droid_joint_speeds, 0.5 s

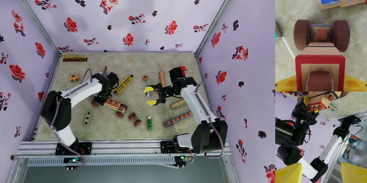R joints 9 78 64 -64 -67 75, 220 -115 236, -6 92 -38, -86 -24 -44, 48. L joints -36 104 77 -67 -15 -102, 279 155 77, 9 24 -97, 91 -41 -2, 31. Camera -121 -44 912, 48 -3 -88, -2 -100 2

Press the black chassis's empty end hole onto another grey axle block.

[0.00, 0.00, 0.00, 0.00, 0.00, 0.00, 0.48, 0.00, 0.00, 0.00, 0.00, 0.00, 0.00, 1.00]
